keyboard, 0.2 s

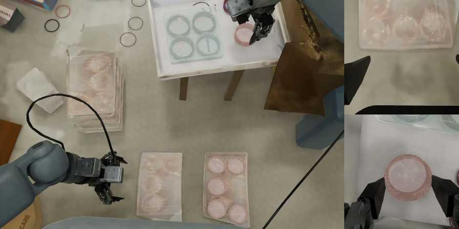R 191 826 483, -9 100 -3, -35 -1 94, 56. L -139 1092 142, 51 86 -2, -5 0 -100, 101. Camera 1197, 0 95 30, 100 0 0

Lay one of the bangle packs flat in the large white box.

R> f8 s1 x10
